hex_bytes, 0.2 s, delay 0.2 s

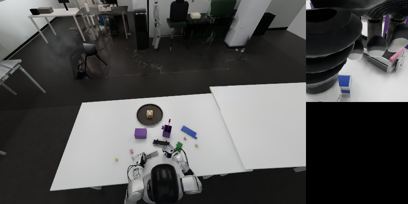R 84 1031 313, -13 99 -8, 54 1 -84, 37, tips -8 -76 132, -9 -127 132, 4 -79 86, 19 -84 84, 33 -87 74. L -78 1042 293, 51 80 33, -36 -14 92, 18, tips -10 81 133, -13 112 133, -1 79 85, 14 83 83, 28 83 77. Camera 1062, -1 77 64, 100 2 0

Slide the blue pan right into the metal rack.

8038018467F67C17F68118008008008008008008008008008008008008008008007FE7FA8007F88087FBFFF800800800800800800800800800800800800800800800
